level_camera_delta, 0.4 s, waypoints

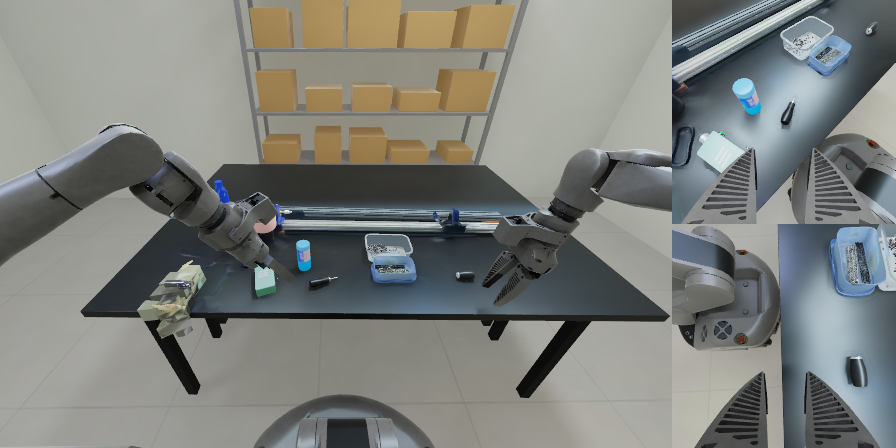R 397 517 475, -26 97 1, 3 0 100, 52. L -137 467 500, 35 87 35, 72 0 -70, 71. Base. Camera 596, 0 55 84, 100 0 0

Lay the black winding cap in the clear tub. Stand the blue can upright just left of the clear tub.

R500500500500500500501 L500500500500500500499 B520498500
